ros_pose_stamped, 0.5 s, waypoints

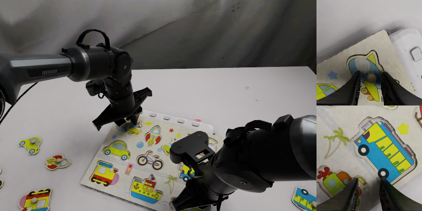R 226 -114 28, 27 11 -96, 49 -87 4, 26. L 409 61 46, 15 -1 -99, 64 -76 11, 25. Camera 6 -37 477, 74 3 -67, 1 -100 -3
right_pose: {position: {x: 0.2256, y: -0.1141, z: 0.0282}, orientation: {x: -0.956, y: -0.254, z: -0.148, w: 0.021}}
right_gripper: {position: 0.0257}
left_pose: {position: {x: 0.4090, y: 0.0612, z: 0.0463}, orientation: {x: 0.936, y: 0.343, z: 0.069, w: 0.033}}
left_gripper: {position: 0.0253}

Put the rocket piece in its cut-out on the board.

right_pose: {position: {x: 0.2259, y: -0.1131, z: 0.0262}, orientation: {x: -0.956, y: -0.251, z: -0.146, w: 0.023}}
right_gripper: {position: 0.0262}
left_pose: {position: {x: 0.3841, y: 0.1014, z: 0.0771}, orientation: {x: 0.983, y: 0.174, z: 0.049, w: 0.021}}
left_gripper: {position: 0.0264}
